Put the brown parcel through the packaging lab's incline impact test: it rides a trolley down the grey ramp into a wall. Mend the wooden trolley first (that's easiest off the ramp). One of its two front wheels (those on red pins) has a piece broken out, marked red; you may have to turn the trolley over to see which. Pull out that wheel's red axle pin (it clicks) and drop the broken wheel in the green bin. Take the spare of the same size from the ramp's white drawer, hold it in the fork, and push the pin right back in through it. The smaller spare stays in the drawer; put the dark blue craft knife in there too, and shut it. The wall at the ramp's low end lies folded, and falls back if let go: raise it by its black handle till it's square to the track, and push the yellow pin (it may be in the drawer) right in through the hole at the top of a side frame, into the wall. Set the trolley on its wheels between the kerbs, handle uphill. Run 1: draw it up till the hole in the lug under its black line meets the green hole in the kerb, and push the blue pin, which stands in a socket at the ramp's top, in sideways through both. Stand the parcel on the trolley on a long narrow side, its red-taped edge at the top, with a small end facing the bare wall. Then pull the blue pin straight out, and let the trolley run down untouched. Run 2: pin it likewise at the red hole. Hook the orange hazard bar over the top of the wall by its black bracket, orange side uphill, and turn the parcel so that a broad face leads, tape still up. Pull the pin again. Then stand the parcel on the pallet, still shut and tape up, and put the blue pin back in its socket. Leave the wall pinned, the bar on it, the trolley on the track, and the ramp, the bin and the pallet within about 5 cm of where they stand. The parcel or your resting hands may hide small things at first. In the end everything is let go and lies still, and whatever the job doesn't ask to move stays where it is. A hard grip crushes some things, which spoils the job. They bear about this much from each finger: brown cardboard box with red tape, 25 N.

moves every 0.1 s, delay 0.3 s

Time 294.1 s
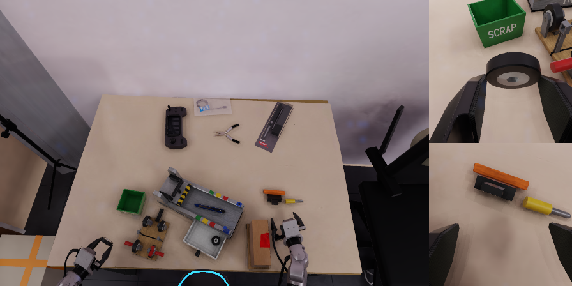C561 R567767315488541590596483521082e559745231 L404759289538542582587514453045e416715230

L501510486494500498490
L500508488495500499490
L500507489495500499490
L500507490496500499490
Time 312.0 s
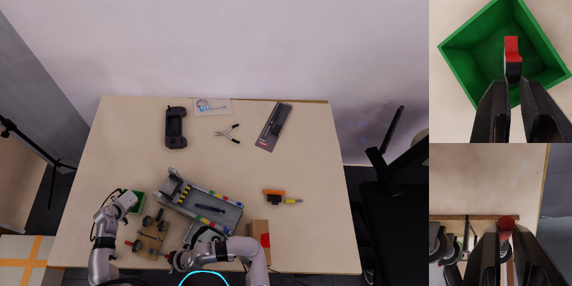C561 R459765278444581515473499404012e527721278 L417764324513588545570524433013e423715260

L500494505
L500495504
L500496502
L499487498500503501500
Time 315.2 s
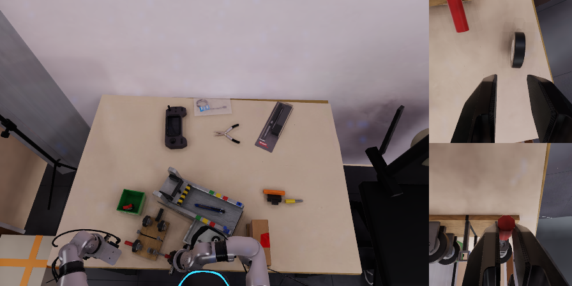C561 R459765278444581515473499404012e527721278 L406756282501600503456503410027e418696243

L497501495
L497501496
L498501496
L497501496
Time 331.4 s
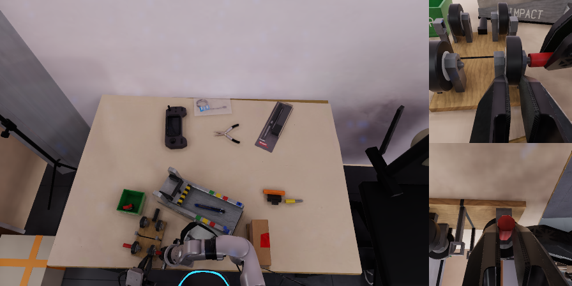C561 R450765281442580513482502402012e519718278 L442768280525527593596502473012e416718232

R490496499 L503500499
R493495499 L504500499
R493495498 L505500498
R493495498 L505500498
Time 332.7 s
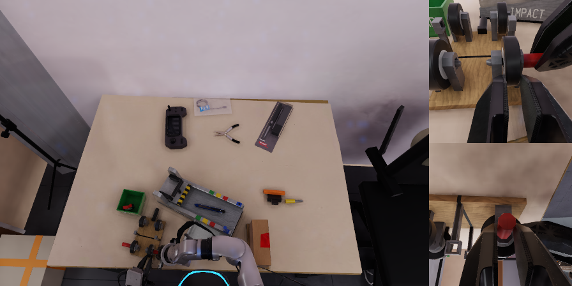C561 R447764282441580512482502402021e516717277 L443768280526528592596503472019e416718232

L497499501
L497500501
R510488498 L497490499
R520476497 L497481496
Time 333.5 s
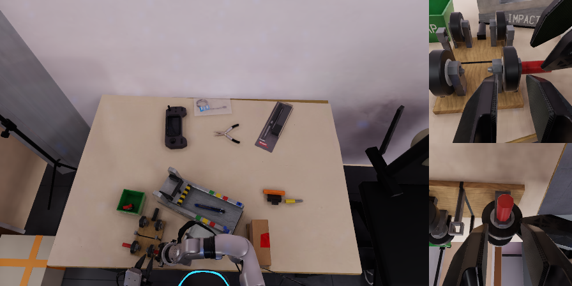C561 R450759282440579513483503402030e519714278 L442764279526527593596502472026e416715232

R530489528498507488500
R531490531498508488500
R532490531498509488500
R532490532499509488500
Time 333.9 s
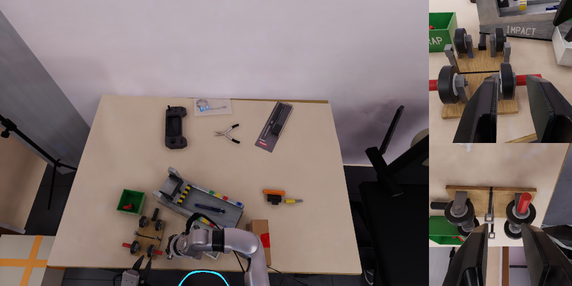C561 R460751288450585515478504402030e525706280 L442758278526526593596501472026e415709233

R533491534499508488500
R535491536500508488500
R536492537500508488500
R537494536500506493500
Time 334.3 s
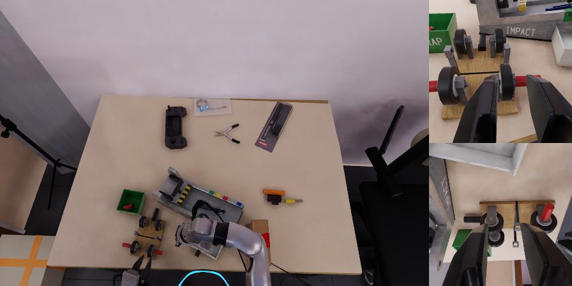C561 R469748296463592514472504404030e526699280 L442758278527526593596501472026e415709233

R538495536499504497500
R536496533499501500500
R526497525
R523498521500500502500e509490497
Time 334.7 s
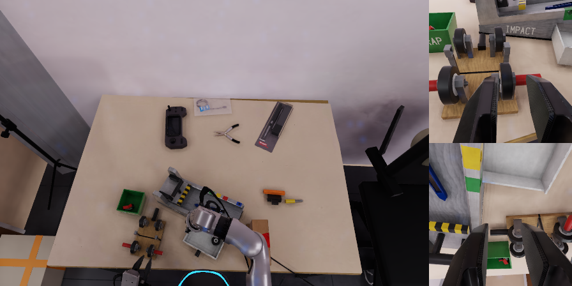C561 R480745306473595513467503406030e526694279 L442758278527527593596502472026e415709233

R521498518500499503500e509490497
R521498518499500505500
R517500514499500504500
R515499514500500503500
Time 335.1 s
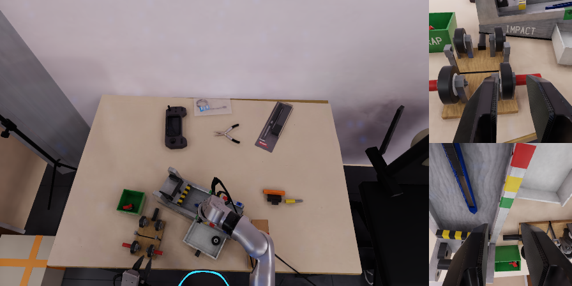C561 R488745313471595510469501405030e530692279 L442758278527527593596502472026e415709233

R515499514501501502500
R515499513501501501500
R514498513501501501500e500494498
R514499512501501501500e499493498
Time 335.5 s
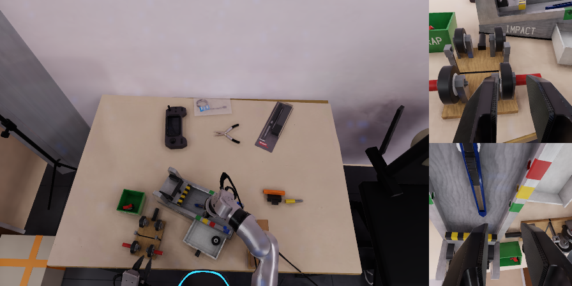C561 R492745315465594506472496404030e533691278 L442758278527527593596502472026e415709233

R513498512
R510499509
R508497509
R505497506
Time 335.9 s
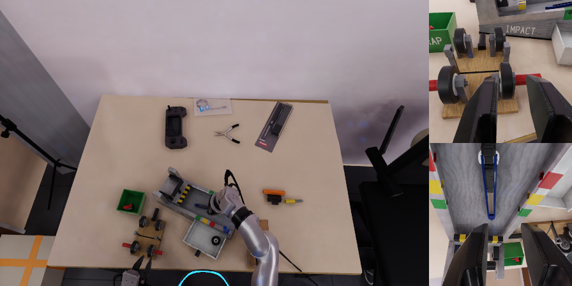C561 R495745318464593505473495404030e533691278 L442758278527527593596502472026e415709233

R505497506
R505497506
R505497506
R504497506
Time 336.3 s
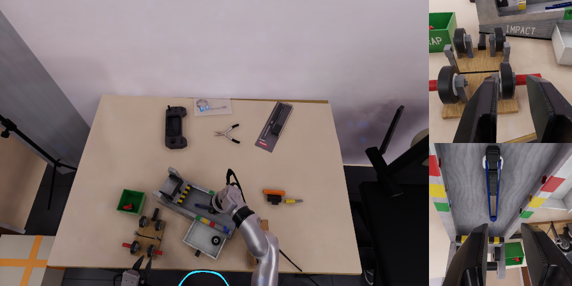C561 R496745318464593505473494404030e533691278 L442758278527527593596502472026e415709233

R503498504
R502499502
hold
hold
hold
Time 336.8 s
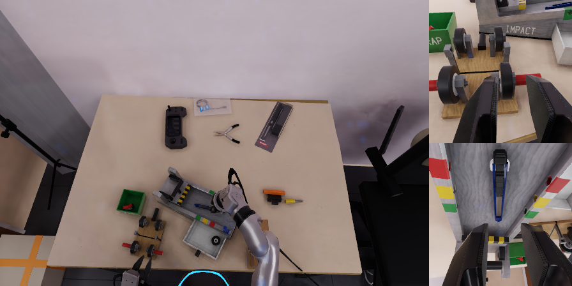C561 R497745320464593507471496404030e533690278 L442758278527527593596502472026e415709233

hold
R500512501
R500525503499499500500
R497531503
R494529504
R494519504
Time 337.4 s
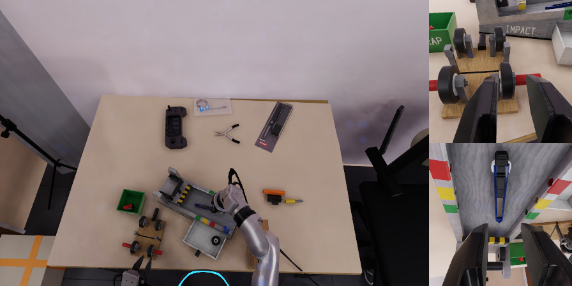C561 R498747320464593506472495404030e533692278 L442758278527527593596502472026e415709233

R496514503e490505501
R499508502e493500500
R500505501
R501502501501501499470
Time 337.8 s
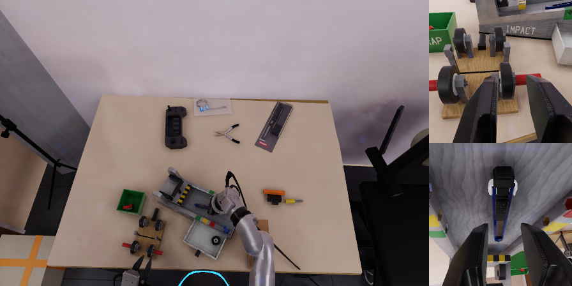C561 R495756320463593505473494404030e530698280 L442758278527527593596502472026e415709233

R500501501501500499470
R500501500500500499484
R501501500500500500489
R501501500500500500489
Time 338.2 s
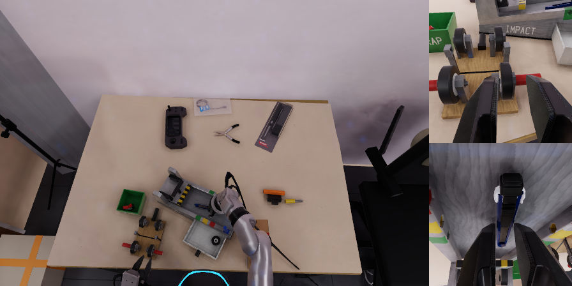C561 R495757321464593506472496404015e529698280 L442758278527527593596502472026e415709233

R501501500500500500489
R500484499
R500468499500501501490
R499452494500505505490
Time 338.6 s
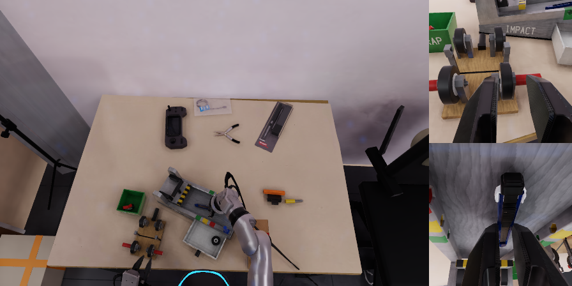C561 R495757321464593506472496404013e529697280 L442758278527527593596502472026e415709233

R498446490499508510490
R495450482499512512490
R492456477499513512490
R490474466499515508490
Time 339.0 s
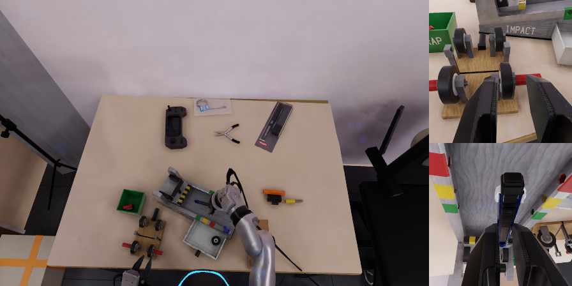C561 R496745321461592510469497405013e531690278 L442758278527527593596502472026e415709233

R488488460500517505490
R487502453500517502490
R487507452500517500490
R489507462500512500490
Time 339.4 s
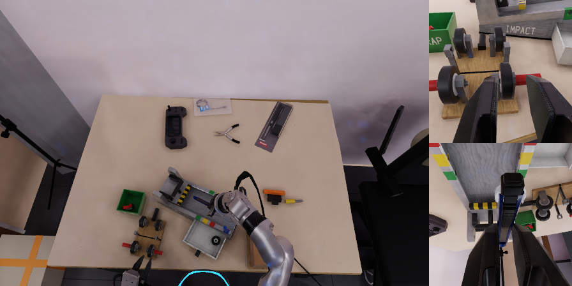C561 R495730315454586521452495413013e540679271 L442758278527527593596502472026e415709233

R490512466500512501490
R491518468501513501490
R491529472500511501490
R494535481500507501490
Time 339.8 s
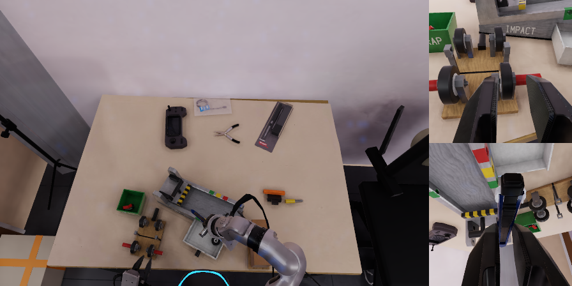C561 R492732302460586531436497423013e545677268 L442758278527527593596502472026e415709233

R496533489500504501490e497523516
R497526495e499522514
R496521498
R495516499
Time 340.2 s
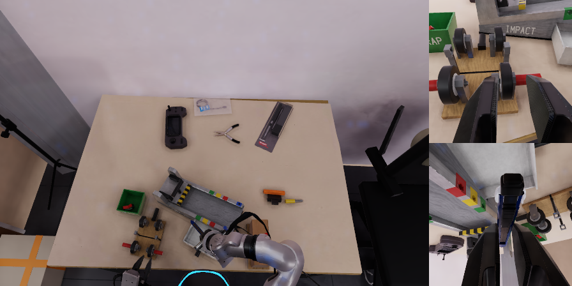C561 R491742294464587535427497432013e545680270 L442758278527527593596502472026e415709233

R497514499
R497512499
R497510498
R497509498
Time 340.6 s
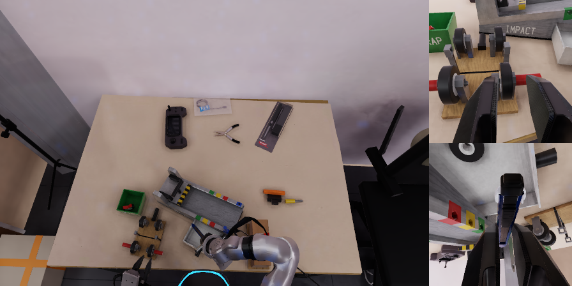C561 R490750293465586536426497433013e545686274 L442758278527527593596502472026e415709233

R497508499
R497508498
R497508498
R497505498
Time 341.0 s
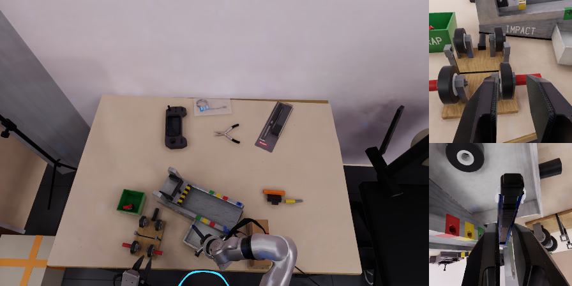C561 R490754293465586536426498433013e544689275 L442758278527527593596502472026e415709233

R497502498
R497500498
R497500498
R497500498
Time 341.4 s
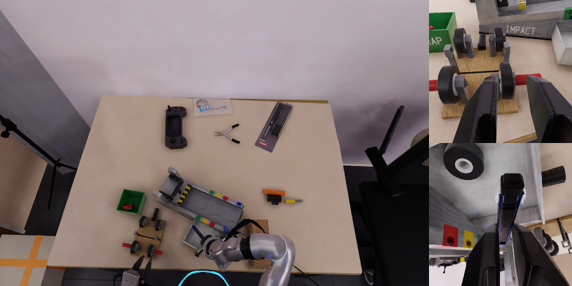C561 R490756293465586536426498433013e544691276 L442758278527527593596502472026e415709233

R497500498
R497499498
R498499498
R499499498
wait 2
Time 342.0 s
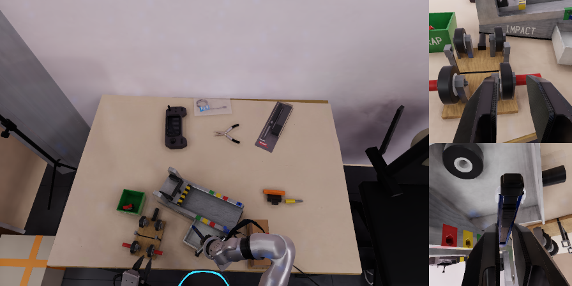C561 R490756293464586537426498433013e544691276 L442758278527527593596502472026e415709233

hold
R500513500
R501526500
R501531501
R501527504
R501520504
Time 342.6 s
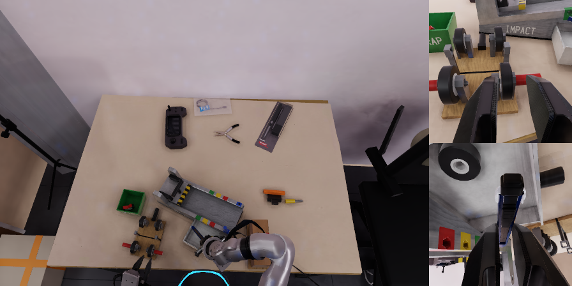C561 R490759292463586536426497432013e543693277 L442758278527527593596502472026e415709233

R501515503
R501508502
R501504501
R501502501500499499514
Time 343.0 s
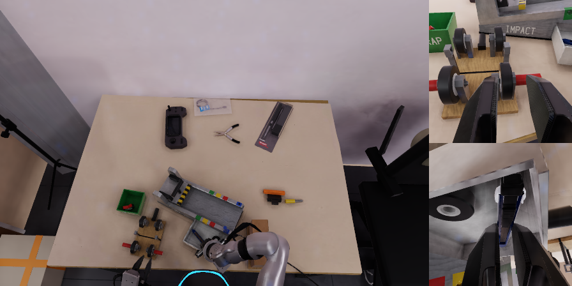C561 R490768292463586536426497432013e542700279 L442758278527527593596502472026e415709233

R501502500500499499511
R501502500500499498508
R501501499
R501501499
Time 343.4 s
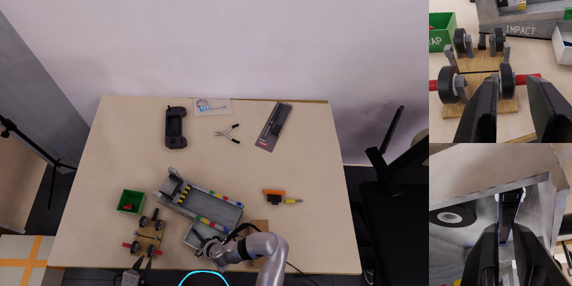C561 R490769293463586537426497433018e541701279 L442758278527527593596502472026e415709233

hold
R500484500
R499467500500501500500
R488457501497503505520
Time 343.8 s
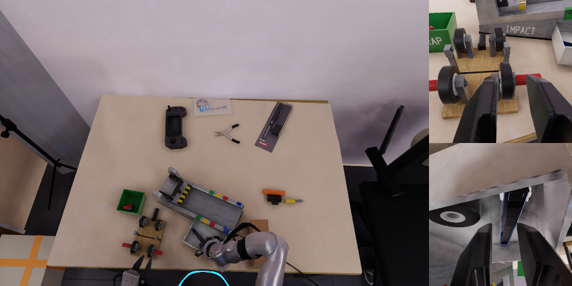C561 R490769293464586537427499432023e541700279 L442758278527527593596502472026e415709233

R478460500494505508520
R462464504491508513511
R452465509489511516500
R446465512489513519500e480504504
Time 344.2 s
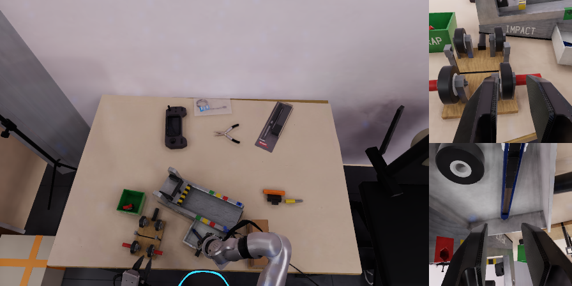C561 R488759294463585538426498432036e541694277 L442758278527527593596502472026e415709233

R447463514489514519500e480506504
R454465516490514520500
R461466517490514520500
R473470519490515520500
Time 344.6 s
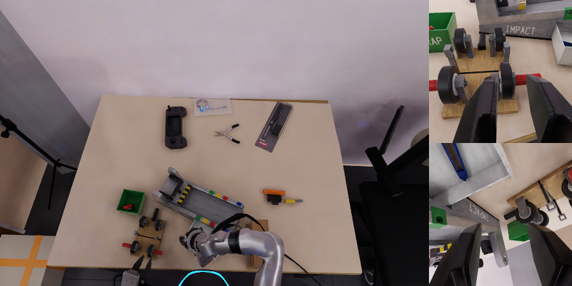C561 R473748297452582533422478442042e536691278 L442758278527527593596502472026e415709233

R480471519491515520500
R493475521491516520500
R501478521492516520500
R512480523493517519500
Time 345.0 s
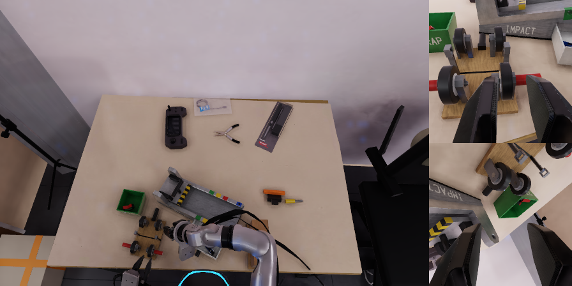C561 R462739302441574533421456458042e532694279 L442758278527527593596502472026e415709233

R518483521494516519500
R523484522494516519500
R524484521494516519500
R524483521494516519500
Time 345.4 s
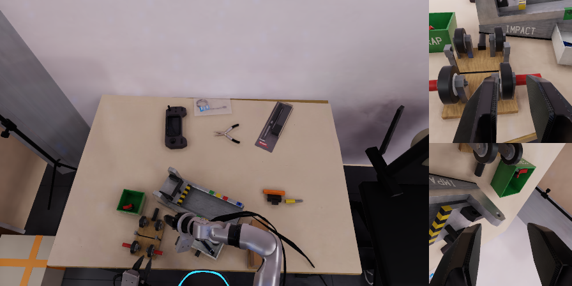C561 R464735309433564538426437477042e537697279 L442758278527527593596502472026e415709233

R524483521494516519500
R524484521495515519500
R525484522495515519500
R524484521495515518500
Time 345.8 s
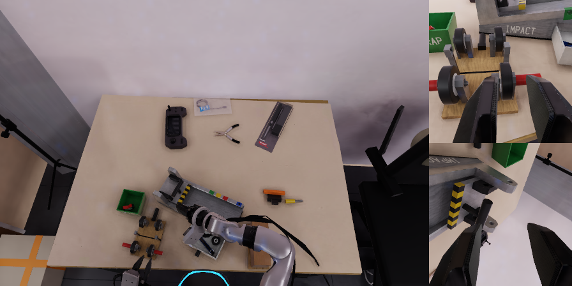C561 R475732317430553548438422496042e547701277 L442758278527527593596502472026e415709233

R520484518496513516500
R516485515497511513500
R510488510499507509500
R509490508499506507500e505507497
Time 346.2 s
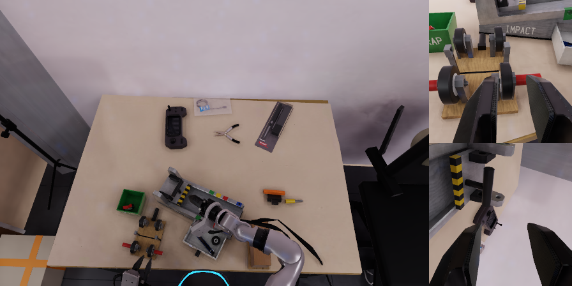C561 R484730323430543557455412512042e554704274 L442758278527527593596502472026e415709233

R508491508499505507500
R509489509499505507500
R509488509500505506500
R509490508500505506500
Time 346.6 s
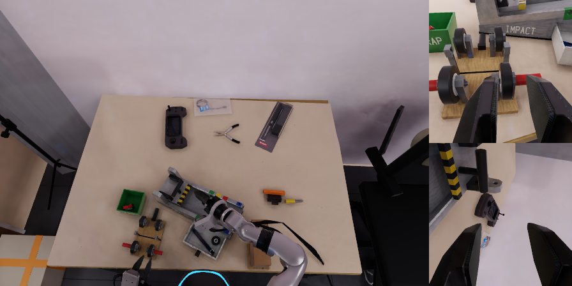C561 R488729326432539562465408518042e556706272 L442758278527527593596502472026e415709233

R508492507499505506500
R508491508499505506500
R507491507500504505500
R505492505501503503500
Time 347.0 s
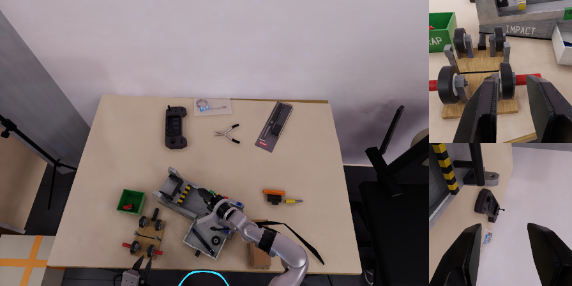C561 R490728327432536564470407521042e557707271 L442758278527527593596502472026e415709233

R503494503501502502500
R502494503
R502494503
R502494503
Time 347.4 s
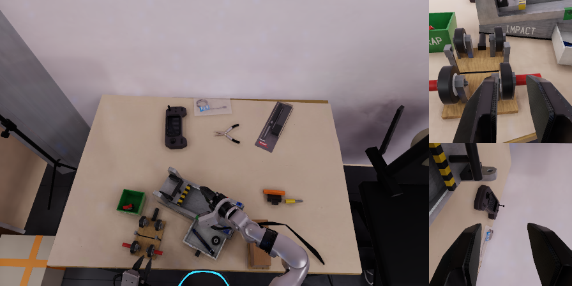C561 R492728328433534566474406523042e558708271 L442758278527527593596502472026e415709233

R501495502
R501497501
hold
hold
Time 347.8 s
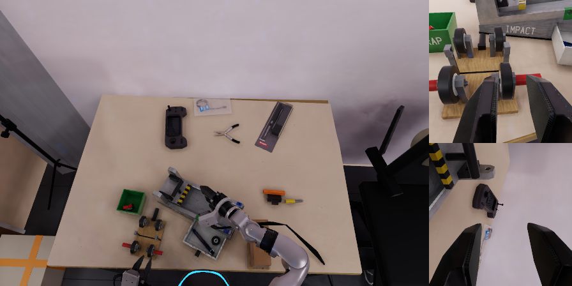C561 R492727329433533566475406522042e558708271 L442758278527527593596502472026e415709233

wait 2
R510497507498505506500
R520495515495511512500
R527492520494515516500
R528490522494515517500
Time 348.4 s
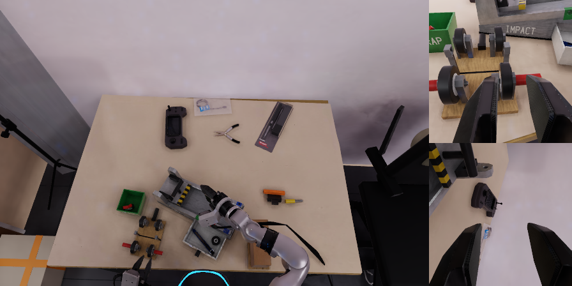C561 R493726329434533567476405523042e558708271 L442758278527527593596502472026e415709233

R528489521494515517500
R529489522494515517500
R529489522494516517500
R528490521494516517500
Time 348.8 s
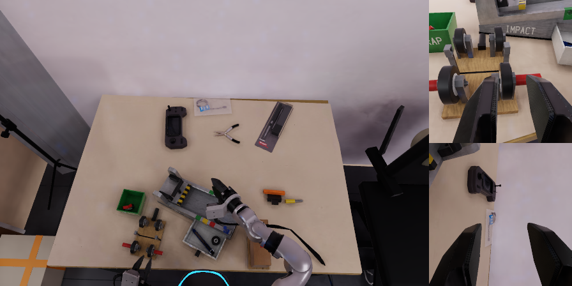C561 R502725335441526576498405531042e560710269 L442758278527527593596502472026e415709233

R529490521494516517500
R528491521494515517500
R527491521494515517500
R528491521494515517500
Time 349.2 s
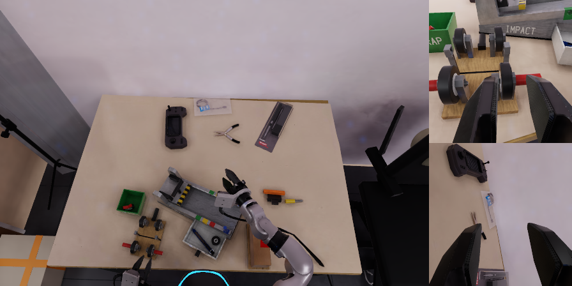C561 R513722342452521585523409536042e561712268 L442758278527527593596502472026e415709233

R528492521493515517500
R528492521493515517500
R528493520493515517500
R527491519495515517500
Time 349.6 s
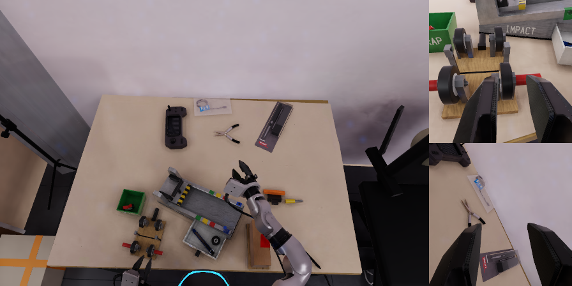C561 R523720349465519592547419535042e560713268 L442758278527527593596502472026e415709233

R527494516494515516500
R526497514494516516500
R525500509493516515500
R523504506493516515500
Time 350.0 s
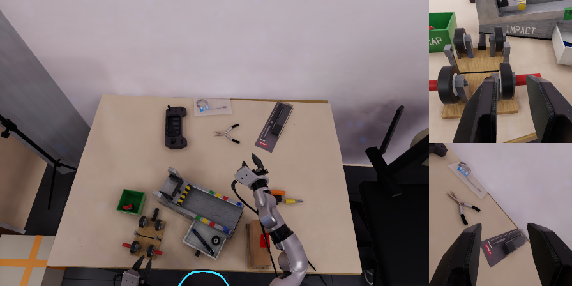C561 R533719355479521596569433529042e558713270 L442758278527527593596502472026e415709233

R523507502493516514500
R521510499493516514500
R521514495493516513500
R520520492492516513500
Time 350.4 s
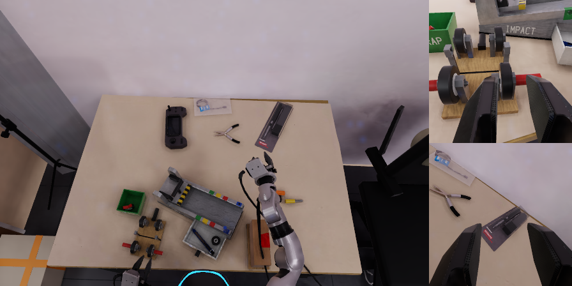C561 R543720357495526596585450518042e556713272 L442758278527527593596502472026e415709233

R519523488492516512500e498516498
R516524485492516512500e498518497
R516524481492516511500
R517523479493516510500
